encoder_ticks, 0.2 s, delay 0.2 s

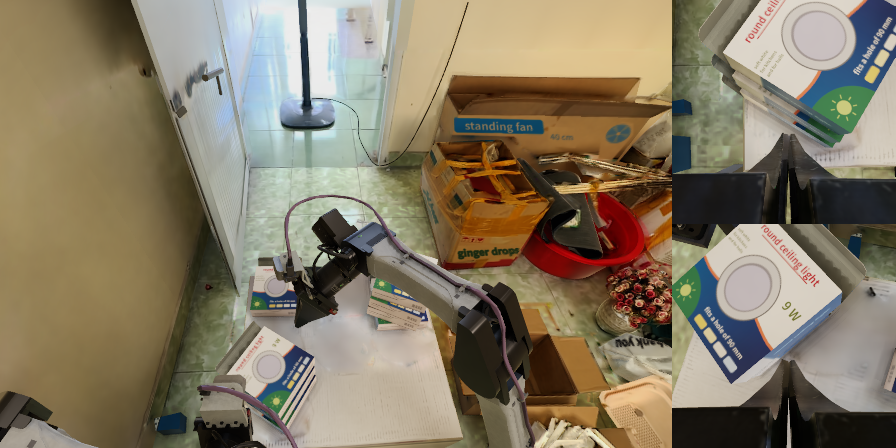R joints 40 121 107 -57 -56 -53, 266 77 164, -40 76 -52, 92 33 -21, 0. L joints -103 68 47 -88 -57 -115, 95 163 152, 86 -1 -52, 1 -100 4, 0. Camera -60 16 835, 66 -2 -75, -1 -100 2
2501,3426,3267,1405,1405,1447,0,877,2823,2582,1048,1401,740,0

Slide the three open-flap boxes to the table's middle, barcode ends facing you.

2505,3434,3267,1387,1377,1439,0,873,2820,2577,1013,1385,732,0
